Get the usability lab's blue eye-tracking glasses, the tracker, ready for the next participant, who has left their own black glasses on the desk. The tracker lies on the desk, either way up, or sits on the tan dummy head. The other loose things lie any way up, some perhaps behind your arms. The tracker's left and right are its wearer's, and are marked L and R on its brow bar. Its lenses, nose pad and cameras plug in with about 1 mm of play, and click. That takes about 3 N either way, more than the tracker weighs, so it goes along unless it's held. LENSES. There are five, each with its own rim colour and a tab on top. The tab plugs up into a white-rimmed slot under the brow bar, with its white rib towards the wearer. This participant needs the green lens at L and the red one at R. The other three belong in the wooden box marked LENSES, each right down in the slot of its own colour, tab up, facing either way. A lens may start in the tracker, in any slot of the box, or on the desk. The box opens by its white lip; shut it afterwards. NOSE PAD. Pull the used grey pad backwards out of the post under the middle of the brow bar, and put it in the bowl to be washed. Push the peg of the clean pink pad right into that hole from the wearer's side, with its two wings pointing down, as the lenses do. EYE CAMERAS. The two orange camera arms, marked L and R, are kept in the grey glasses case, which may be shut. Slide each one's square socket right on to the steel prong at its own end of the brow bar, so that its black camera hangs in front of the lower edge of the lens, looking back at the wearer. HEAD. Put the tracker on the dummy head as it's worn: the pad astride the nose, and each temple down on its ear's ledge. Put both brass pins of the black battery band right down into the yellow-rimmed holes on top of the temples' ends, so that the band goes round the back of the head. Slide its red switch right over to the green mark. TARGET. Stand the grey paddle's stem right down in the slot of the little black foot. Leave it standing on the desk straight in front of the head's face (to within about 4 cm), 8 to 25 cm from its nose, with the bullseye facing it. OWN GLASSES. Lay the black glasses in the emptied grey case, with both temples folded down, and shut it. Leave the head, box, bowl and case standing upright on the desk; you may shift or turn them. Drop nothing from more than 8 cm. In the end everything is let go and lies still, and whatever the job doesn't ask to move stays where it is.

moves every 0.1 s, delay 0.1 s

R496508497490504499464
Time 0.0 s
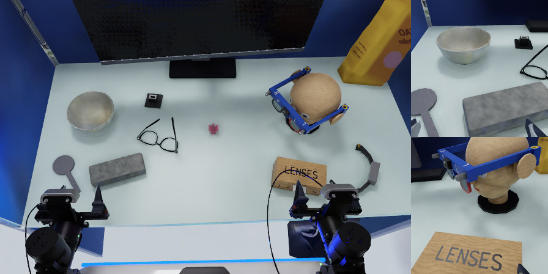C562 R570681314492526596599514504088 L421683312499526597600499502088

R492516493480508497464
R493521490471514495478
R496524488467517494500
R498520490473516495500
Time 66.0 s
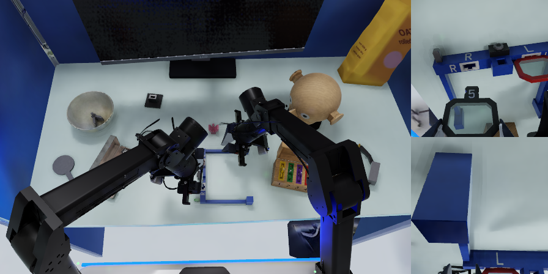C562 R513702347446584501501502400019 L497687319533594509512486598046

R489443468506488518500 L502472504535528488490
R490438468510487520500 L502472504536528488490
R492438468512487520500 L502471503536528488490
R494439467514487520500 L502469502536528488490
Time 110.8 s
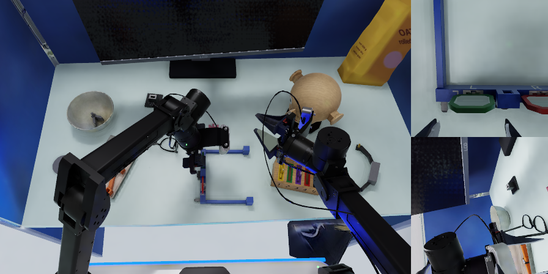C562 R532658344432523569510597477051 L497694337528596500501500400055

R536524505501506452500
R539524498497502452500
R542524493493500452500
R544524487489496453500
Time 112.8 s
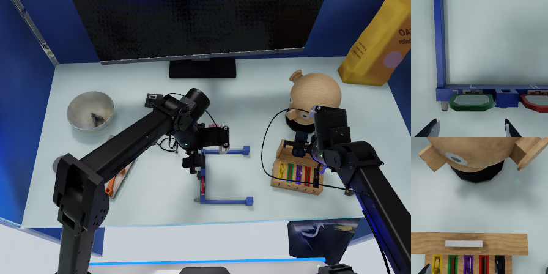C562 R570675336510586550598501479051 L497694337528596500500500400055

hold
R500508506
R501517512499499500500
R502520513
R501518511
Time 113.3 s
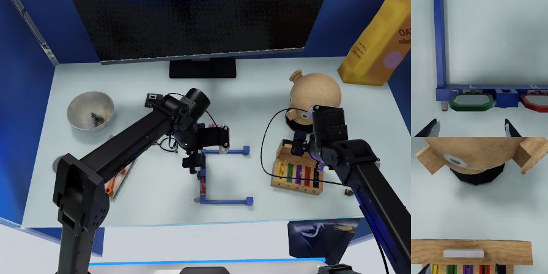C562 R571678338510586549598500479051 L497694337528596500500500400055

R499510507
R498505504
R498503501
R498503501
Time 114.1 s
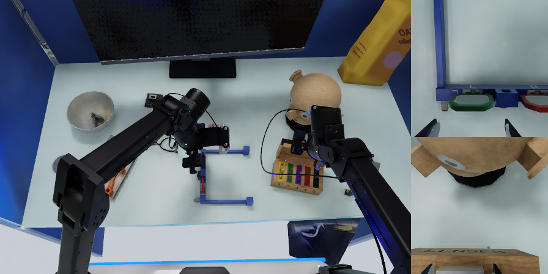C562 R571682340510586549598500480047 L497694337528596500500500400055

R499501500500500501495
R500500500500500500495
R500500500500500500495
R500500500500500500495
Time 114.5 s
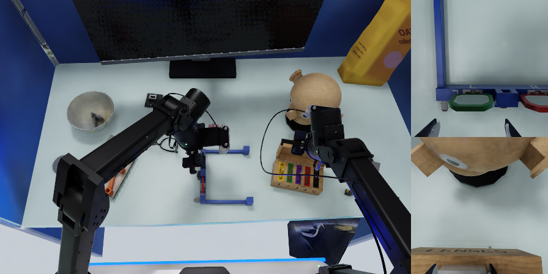C562 R571682340509587549598501480040 L497694337528596500500500400055

R500500500500500500495
R500500500500500500495
R500500500500500500495
R500500500500500500495
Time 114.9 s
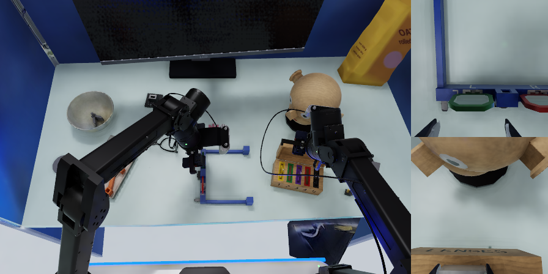C562 R571682340509587549598501480036 L497694337528596500500500400055

R500500500500500500495
R498499489502500500508
R495499478504500499500
R493502470504501499500
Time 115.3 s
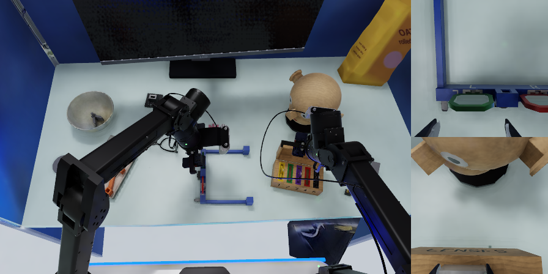C562 R570681338510585551598501480036 L497694337528596500500500400055

R493506469505501499500
R494511470504500499500
R494515471504500499500
R494521473504500499500
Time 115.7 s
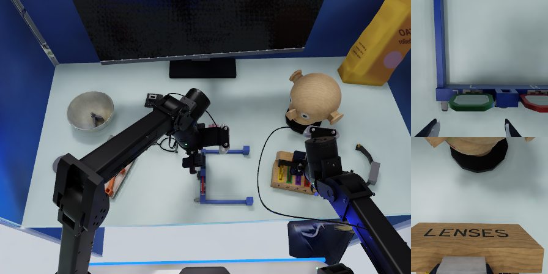C562 R568683327511580559598501480036 L497694337528596500500500400055

R495524475503501499500
R497517484
R498515489501501500500
R499515491503500499500
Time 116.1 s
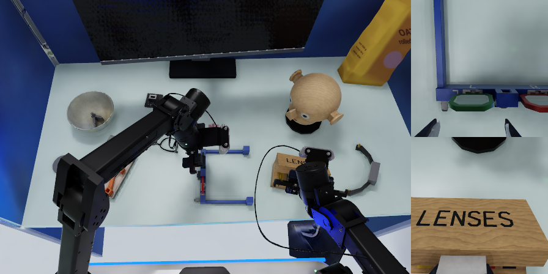C562 R566689320512577562598501480036 L497694337528596500500500400055

R499517490502500499500
R500512494
R500509497502501500500
R500509497
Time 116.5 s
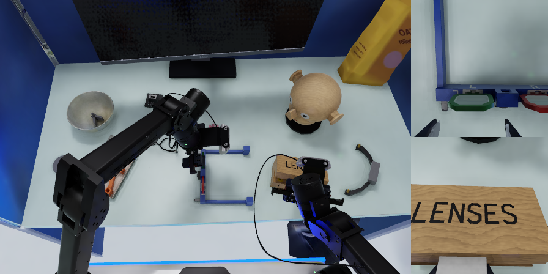C562 R566694317512576564598501480036 L497694337528596500500500400055

R500508498502501499500
R500507498
R500507498502501499500
R500507498502500500500
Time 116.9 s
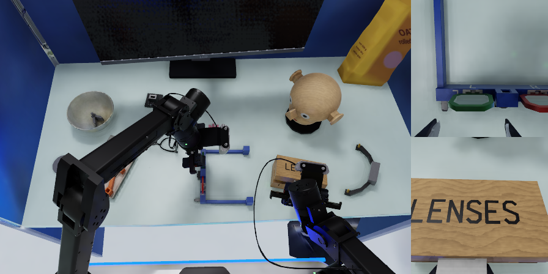C562 R565697316513574566598501480036 L497694337528596500500500400055

R501505498
R501503499
R501502499
hold
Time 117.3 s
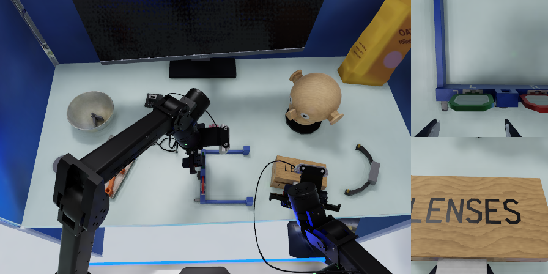C562 R565699315513573567598501480036 L497694337528596500500500400055

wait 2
R500504500
R501507500
R501505500
R500504501
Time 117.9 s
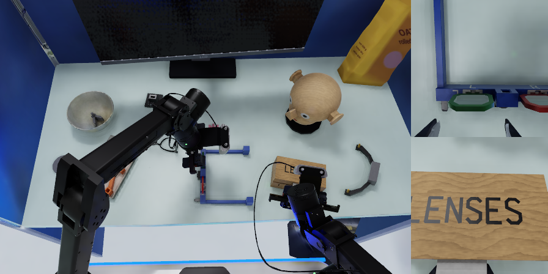C562 R565701315513573567598501480036 L497694337528596500500500400055

R501506501
R501504501
R500502500
R500502499
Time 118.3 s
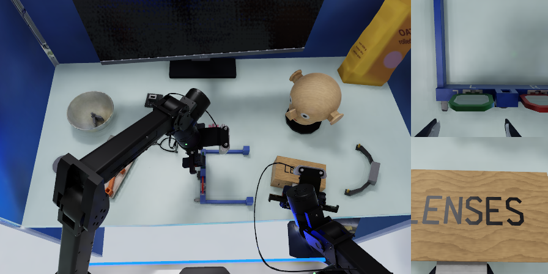C562 R565702315513573567598501480036 L497694337528596500500500400055

R501502499
R501502499
R500502499
R500502499
R501502499
R501502499
R500502499500500499518
R500502499500500499518
R500499500500500500511
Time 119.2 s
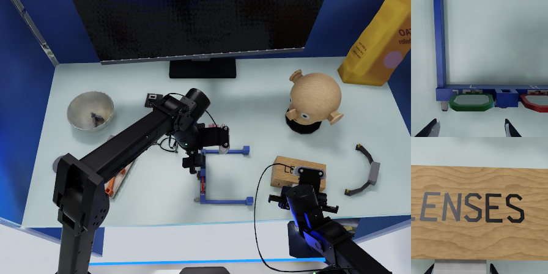C562 R565703315513573567598501480047 L497694337528596500500500400055

R501497501
R500498501
hold
hold
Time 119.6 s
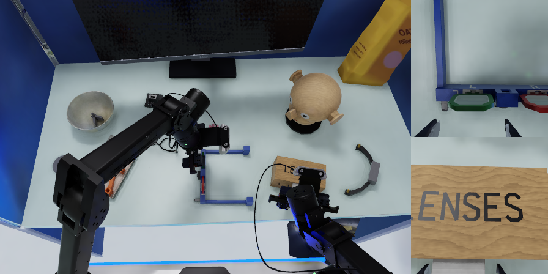C562 R566703315513573567598501480053 L497694337528596500500500400055

R499492494 L487493499503504502460
R498486488 L475486497506508504460
R499486485 L457481499511512506460
R500489485 L446481500513514507479
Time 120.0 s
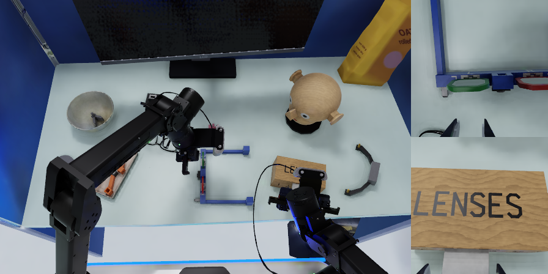C562 R564699313512572568598502481053 L491690336527596503494504400013

R501495490 L441487511519510506500
R503499496 L441493520524506503500
R503501498 L445497533528505503500
R502500499 L449497543530505503500
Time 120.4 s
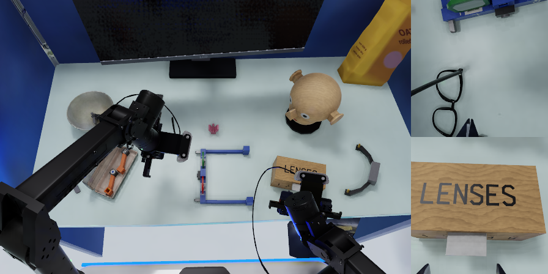C562 R564696310512573567598501481053 L468686338523595522483526405000

L456501544528506504500
L460503542525507505500
L471505533518506505500
L480505525513505504500
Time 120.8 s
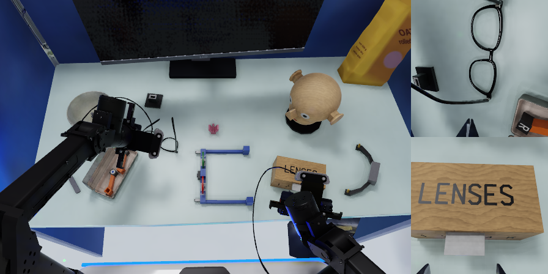C562 R564696310513573567598501480053 L451688352521585548476552418000

L491503515507503502500
L498502507503502500500
L501501504
L501501503
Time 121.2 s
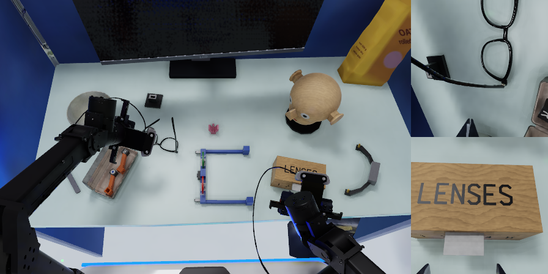C562 R564696310513573567598501480053 L447689356522581554472558424000

L500501502
L500501502
L500501502
hold
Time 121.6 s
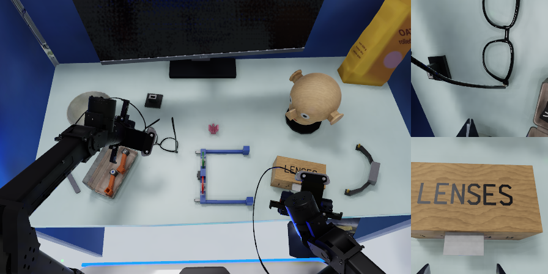C562 R564696310513573567598501480053 L447689356522581554472558424000

hold
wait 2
L502509507
L504519513
L510519510
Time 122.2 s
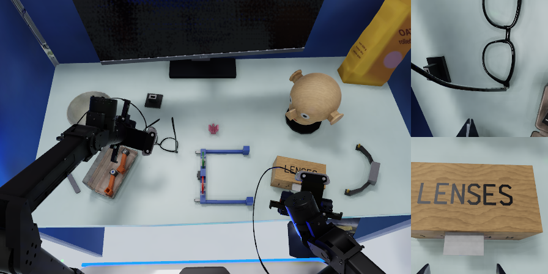C562 R564696310513573567598501480053 L447692358522581554472558424000

L515512505
L519508499
L519510494
L517513492
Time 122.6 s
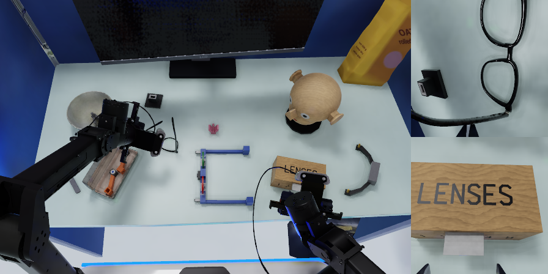C562 R564696310513573567598501480053 L453697359523581554471559424000

L515515493
L508510496
L505509498
L504511499
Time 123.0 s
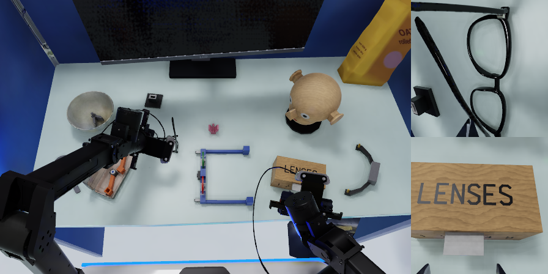C562 R564696310513573567598501480053 L458702357523581554471558424000

L505513497
L504508498
L502506500
L500507500
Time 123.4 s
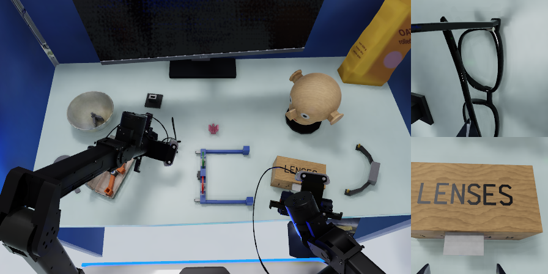C562 R564696310513573567598501480053 L460705356522581554472559424000

L500509499
L501508499
L501508499
L501507499
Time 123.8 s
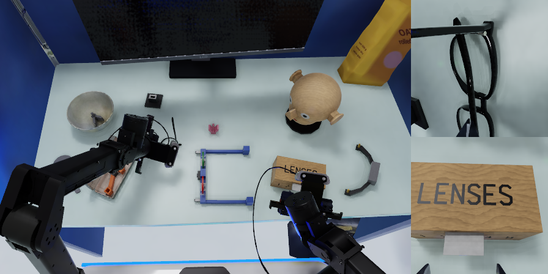C562 R564696310513573567598501480053 L461708356522581554472559424000

L500505499
L499504497
L498502498
L498502498
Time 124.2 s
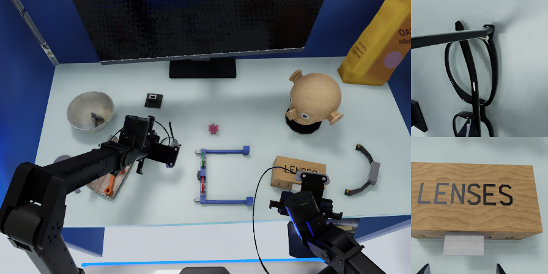C562 R564696310513573567598501480053 L461709356523581555472559425000

L498502498
L498502498
L499502498
L499502498
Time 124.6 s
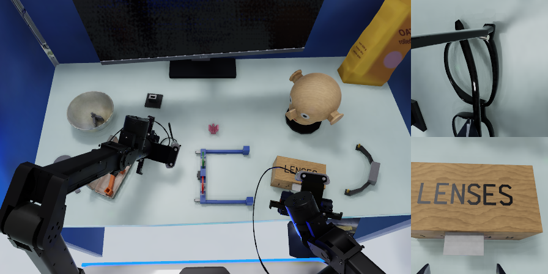C562 R564696310513573567598501480053 L461709356522581555472559424000

hold
hold
hold
hold
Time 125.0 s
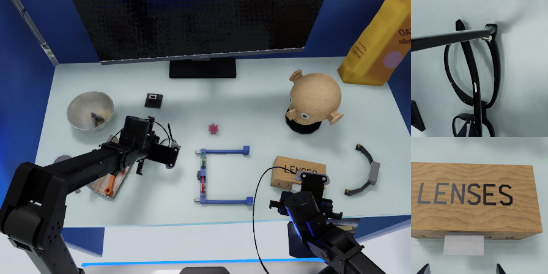C562 R564696310513573567598501480053 L461709356521581555472559424000

L499490498
L499481497
L500476494501493496500
L502476493503487492500
L511485490504478482500
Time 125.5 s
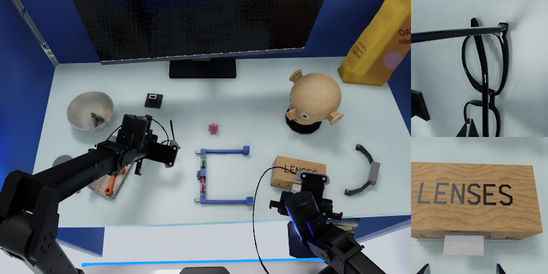C562 R564696310513573567598501480053 L460704353520581555477559422000

L518492491506470475500
L525491492507468468500
L526487494507468464500
L524484495506470461500
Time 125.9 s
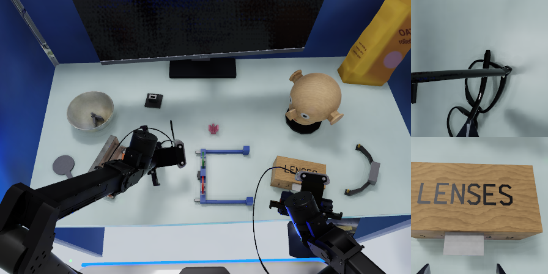C562 R564696310513573567598501480053 L467703347521573565521562424000

L522482494505472459500
L519480496504474458500
L518479498504475458500
L517478500503477459500
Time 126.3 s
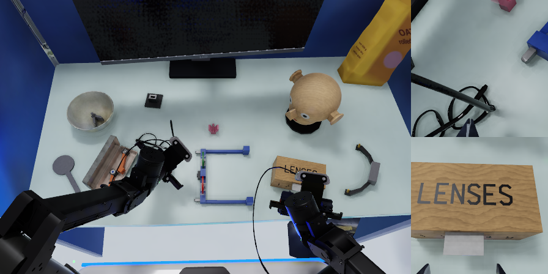C562 R564696310513573567598501480053 L475700343527559576570542442000

L517477501502479459500
L514481502502484467500
L512485503502489474500
L506490503502494485500
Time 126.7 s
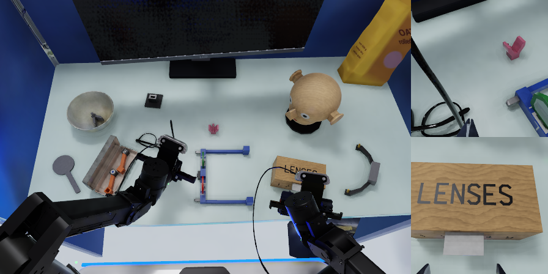C562 R564696310513573567598501480053 L481695342531546583592507462000

L503492503502497493500
L501494503502499498500
L501495503
L501495503
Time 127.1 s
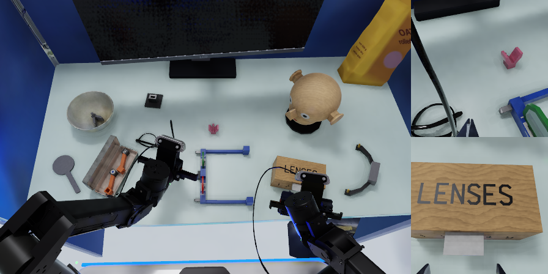C562 R564696310513573567598501480053 L482694342532543584594499465000

L501495503
L501495503
L501496502
L500498501
hold
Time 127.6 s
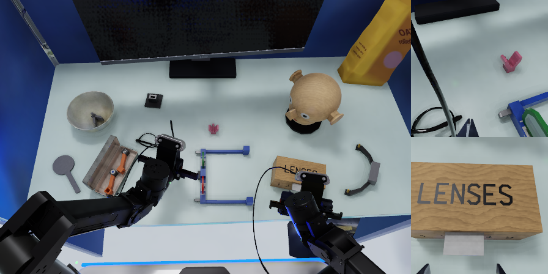C562 R564696310513573567598501480053 L483693343532542585594499465000

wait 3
L499499497
L498499495
L496498493
L498499494
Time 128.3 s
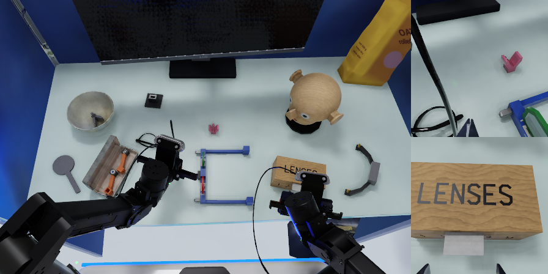C562 R564696310513573567598501480053 L482692342532542585594499466000

L499500497
L500501498
hold
hold
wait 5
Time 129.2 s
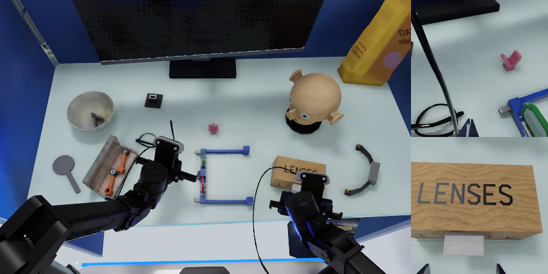C562 R564696310513573567598501480053 L482692341532542585594499465000

L503505509
L507509518
L501505520
L492499517
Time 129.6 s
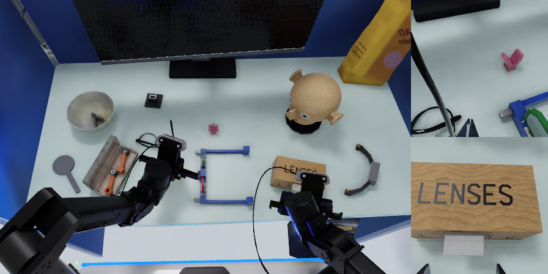C562 R564696310513573567598501480053 L483695344532543585594499466000

L486496514
L484498510
L482500509
L482501508502501500500
